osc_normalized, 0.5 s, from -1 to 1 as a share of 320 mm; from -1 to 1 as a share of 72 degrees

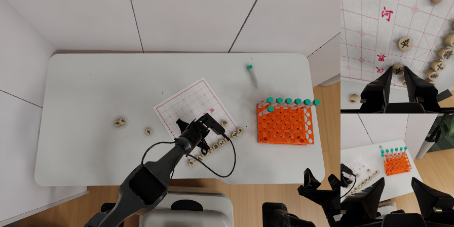R 164 -351 272, 72 -17 -67, -24 -97 -2, 67. L 313 0 18, 3 -3 -100, -71 -71 0, 29. Camera 210 92 938, 22 0 -98, -1 -100 0

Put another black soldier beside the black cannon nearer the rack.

[0.000, 0.000, 0.000, 0.000, 0.000, 0.000, -0.36, 0.010, 0.029, 0.118, -0.024, -0.005, -0.046, 0.21]
